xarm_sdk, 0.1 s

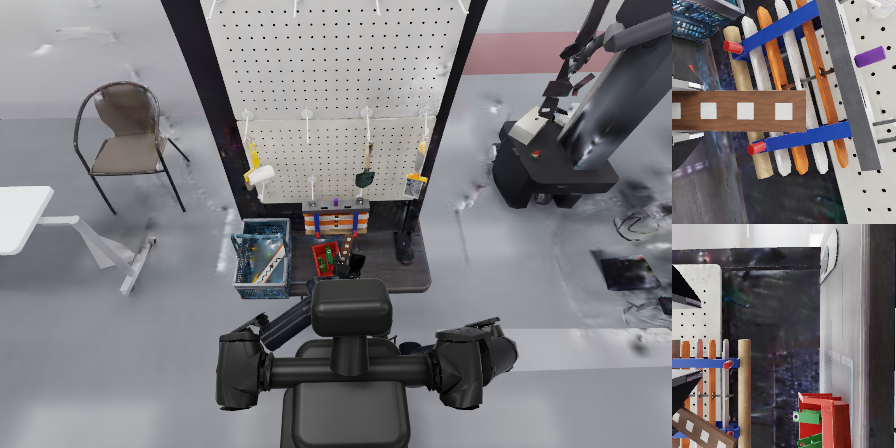R 324 -111 176, 100 4 -8, -4 100 -1, 47. L 445 -1 256, 91 8 -41, -3 -97 -25, 30. Camera -156 18 1342, 57 1 -82, 0 -100 -1
right.set_servo_cartesian([323.9, -110.8, 176.2, -176.3, 85.2, -173.9])
right.set_gripper_position(372)
left.set_servo_cartesian([445.0, -0.6, 256.0, -148.7, -61.0, -29.8])
left.set_gripper_position(236)

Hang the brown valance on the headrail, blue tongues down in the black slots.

right.set_servo_cartesian([322.2, -121.6, 176.8, -175.7, 85.2, -173.3])
right.set_gripper_position(379)
left.set_servo_cartesian([455.0, 1.9, 273.7, -132.2, -58.0, -47.0])
left.set_gripper_position(0)
